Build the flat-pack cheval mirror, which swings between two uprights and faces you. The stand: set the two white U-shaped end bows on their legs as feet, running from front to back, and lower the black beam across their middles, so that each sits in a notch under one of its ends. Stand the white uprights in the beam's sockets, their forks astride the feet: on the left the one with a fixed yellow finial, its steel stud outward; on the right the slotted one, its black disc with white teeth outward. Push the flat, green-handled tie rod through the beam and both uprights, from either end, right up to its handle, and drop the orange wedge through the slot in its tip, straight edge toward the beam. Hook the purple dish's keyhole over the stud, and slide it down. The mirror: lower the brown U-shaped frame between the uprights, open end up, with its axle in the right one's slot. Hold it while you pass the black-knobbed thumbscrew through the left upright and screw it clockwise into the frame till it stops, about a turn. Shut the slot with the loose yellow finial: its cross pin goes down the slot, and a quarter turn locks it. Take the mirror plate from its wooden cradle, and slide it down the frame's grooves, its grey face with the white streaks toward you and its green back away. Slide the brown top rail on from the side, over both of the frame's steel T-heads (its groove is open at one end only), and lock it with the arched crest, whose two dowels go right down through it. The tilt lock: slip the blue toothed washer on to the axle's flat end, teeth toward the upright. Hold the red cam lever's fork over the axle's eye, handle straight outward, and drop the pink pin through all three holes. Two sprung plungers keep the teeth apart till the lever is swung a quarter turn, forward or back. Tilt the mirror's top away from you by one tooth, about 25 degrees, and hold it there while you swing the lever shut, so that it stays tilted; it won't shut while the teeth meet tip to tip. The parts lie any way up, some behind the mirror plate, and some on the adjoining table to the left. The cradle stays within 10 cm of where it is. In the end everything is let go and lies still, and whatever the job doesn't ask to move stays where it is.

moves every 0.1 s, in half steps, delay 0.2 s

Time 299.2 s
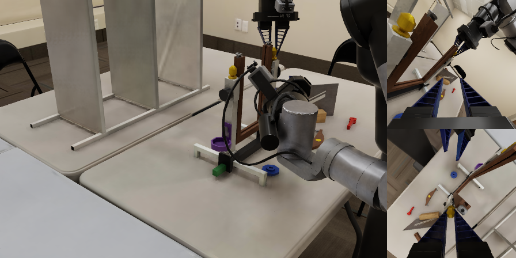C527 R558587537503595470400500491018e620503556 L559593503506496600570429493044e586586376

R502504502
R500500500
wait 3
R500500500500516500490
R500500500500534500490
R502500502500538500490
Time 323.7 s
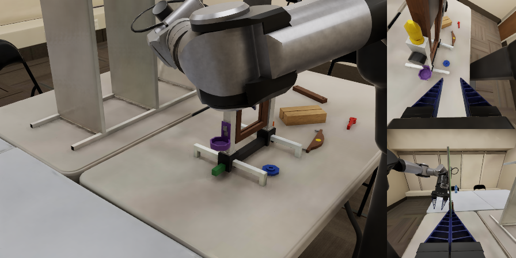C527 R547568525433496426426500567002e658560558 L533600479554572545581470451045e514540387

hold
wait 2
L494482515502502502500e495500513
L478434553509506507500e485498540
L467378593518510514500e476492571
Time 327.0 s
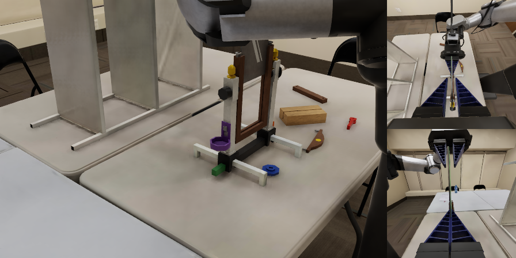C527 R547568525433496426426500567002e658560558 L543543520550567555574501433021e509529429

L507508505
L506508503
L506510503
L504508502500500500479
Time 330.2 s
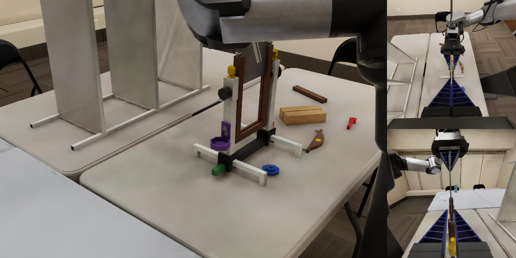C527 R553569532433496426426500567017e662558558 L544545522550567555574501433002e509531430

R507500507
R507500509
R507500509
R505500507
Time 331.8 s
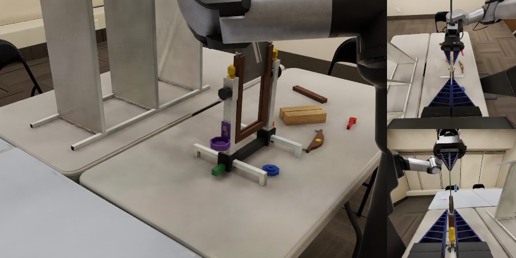C527 R557569536433496426426500568017e663557558 L544545522550567555574501433002e509531430

L500508500
L500516500
L500518500
L500520500
L498522500
L498522500
L500522500
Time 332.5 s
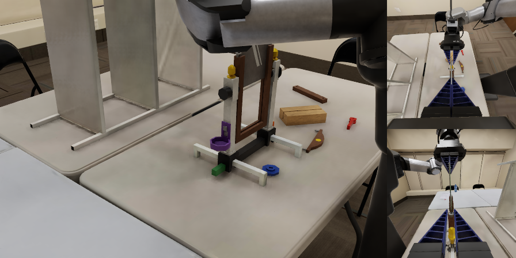C527 R557569536433496426426500567017e663557558 L544548522550567555574501433002e509532429

L500522500
L500520500
L500522500
L500524500
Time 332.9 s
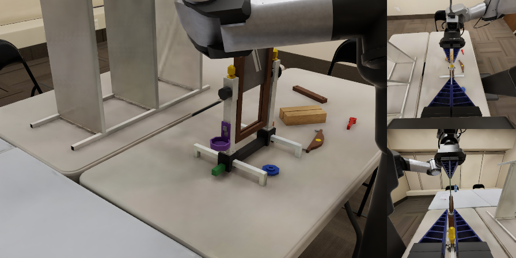C527 R557569536433496426426500567017e663557558 L544552522550567555574501433002e509535428

L498522500
L500520500
L500522500
L500522500
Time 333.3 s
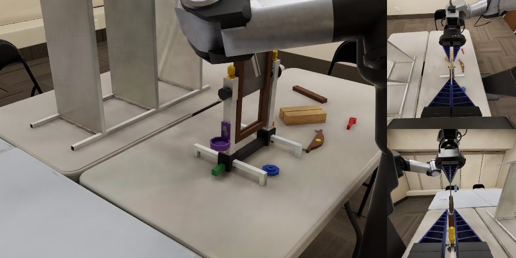C527 R557569536433496426426500567017e663557558 L544555522550567555574501433002e509536427

L500522500
L500522500
L500522500
L500522500
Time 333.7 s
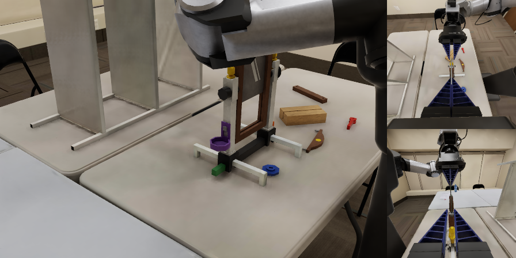C527 R557569536433496426426500567017e663557558 L544559522550567556574501433002e509538426

L502524500
L502522500
L502520500
L500522502
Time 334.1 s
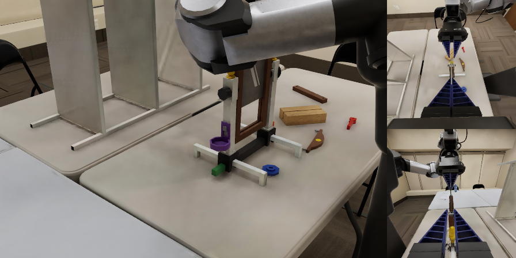C527 R557569536433496426426500567017e663557558 L544562522550567556574501433002e509540425

L500522500
L500522500
L502522500
L502522500
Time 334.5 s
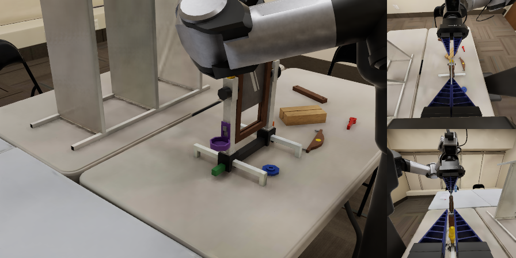C527 R557569536433496426426500567017e663557558 L544565522550567555574501433002e510542425

L502522500
L500522500
L500520500
L502520500
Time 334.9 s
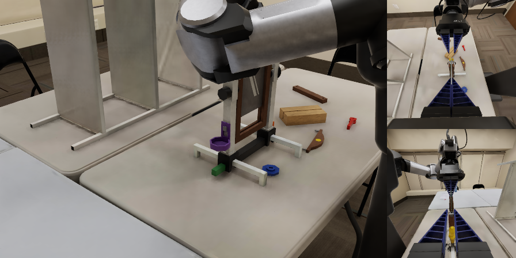C527 R557569536433496426426500567017e663557558 L544569522550567556574501433002e510544424

L502524500
L502522500
L500522500
L502522500
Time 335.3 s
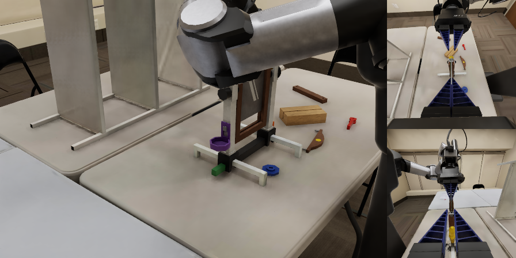C527 R557569536433496426426500567017e663557558 L544573522550567555574501433002e510546423

L502520500
L502520500
L500522500
L502522500
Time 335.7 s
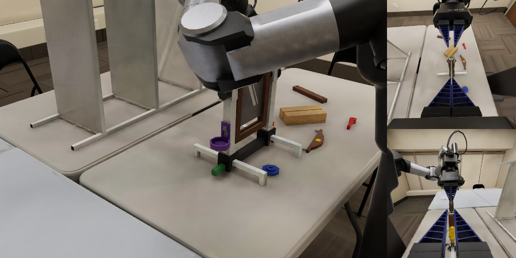C527 R557569536433496426426500567017e663557558 L544576522550567555574501433002e511548422

L502520500
L502518500
L500516500
L500514500
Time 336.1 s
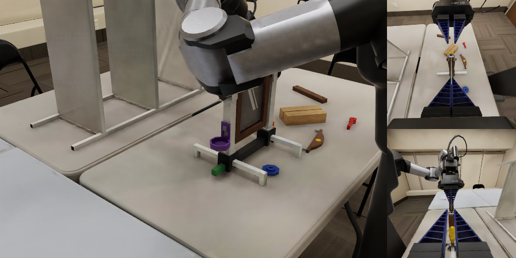C527 R557569536433496426426500567017e663557558 L544580522550567555574501433002e511549422

L500512500
L500512500
L500512500
L500512500
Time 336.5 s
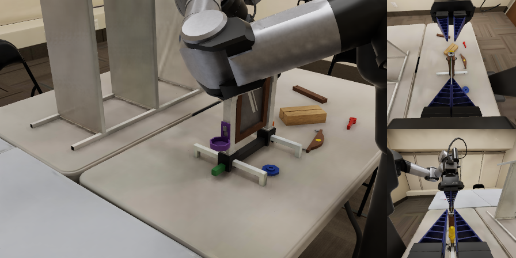C527 R557569536433496426426500567017e663557558 L544581522550567555574501433002e511550422

L500512500
L500510500
L500510500
L500510498
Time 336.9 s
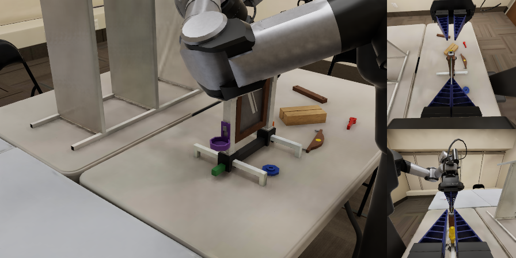C527 R557569536433496426426500567017e663557558 L544582522550567556574501433002e511551421

L500510498
L500510498
L500510498
L500510498
L500510498
L500510498
L500510498
L500508498498500500514
L500510498498500500512
L500506498498500500508
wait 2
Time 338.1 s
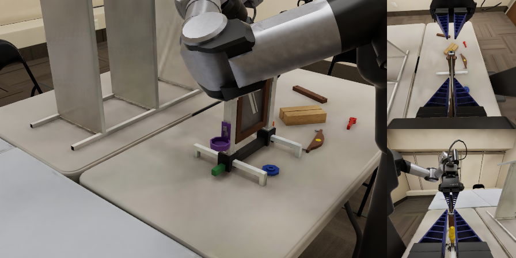C527 R557569536433496426426500567017e663557558 L544583522550567555574501433013e512551421

hold
L491486489
L481470478
L475464475
L477468475
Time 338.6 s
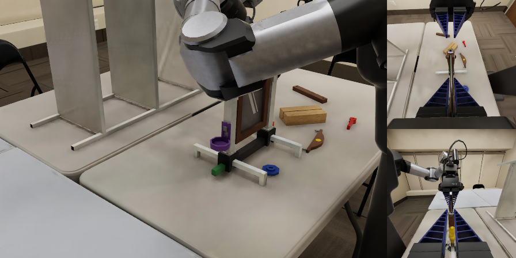C527 R557569536433496426426500567017e663557558 L543582520550567555574500433013e511550421

L486482486
L496494496
hold
hold
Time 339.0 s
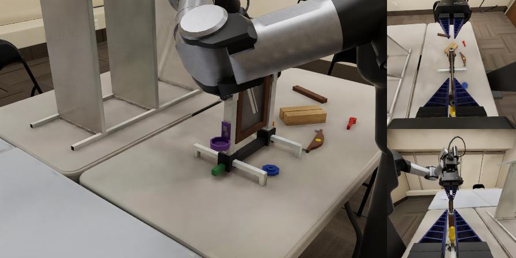C527 R557569536433496426426500567017e663557558 L539577517549567555574501433013e510547417

R496502504498502500500e500502498
R490510515498510498500e504506496
R479524531496520496500e509512491
R473536545495528495500e513518486
R469546562493536493500e516522484
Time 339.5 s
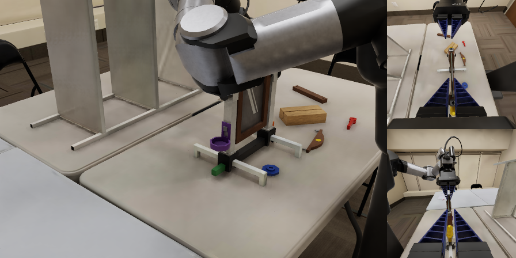C527 R556570539429496430430501571017e664558557 L539577516550567555574501433013e510547417

R471558580493544491500e520526480
R479572597492548487500e523528475
R491582610490554485500e527528473
R509594624490560483500e530528468
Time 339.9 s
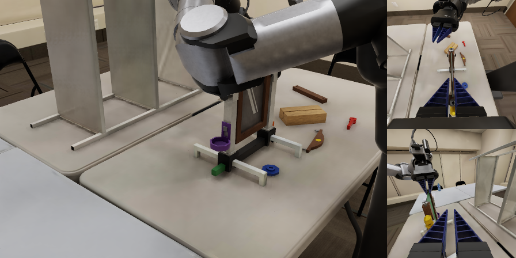C527 R549581554412499453453508588017e668563554 L539577516550567555574501433013e510547417

R531606629492562481500e534528464
R554612633493564479500e536526462
R580618632493564477500e538524459
R605618623493564477500e537522457
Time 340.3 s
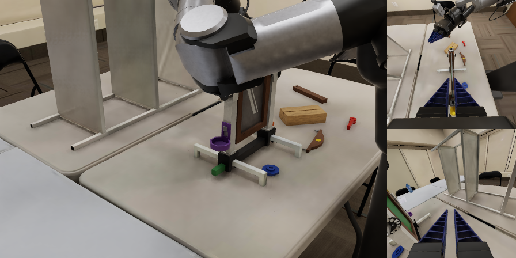C527 R553601581401510496498516599017e674568547 L539577516549567555574501433013e510547417

R628616614495564474500e537518455
R644610598497560474500e535516456
R650596581497556476500e533512458
R655586566497554476500e530508462
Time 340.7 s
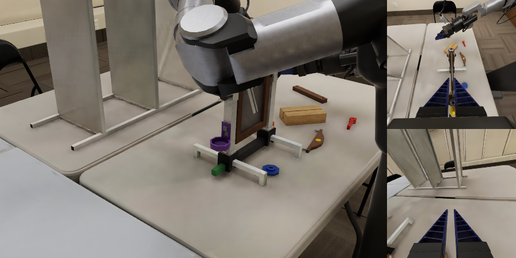C527 R576625607413527541546515588017e682572539 L539577516549567555574501433013e510547417

R651574551497548476500e528504464
R635558532498540480500e523504469
R613544519500532484500e519504474
R584530510501522488500e514502480
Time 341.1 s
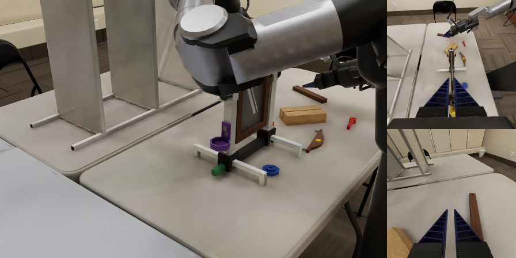C527 R608642621440541568577506564017e687574531 L539577516549567555574501433013e510547417

R549518504499512494500e509500489
R520506502500506498500e503500494
R508504499
hold
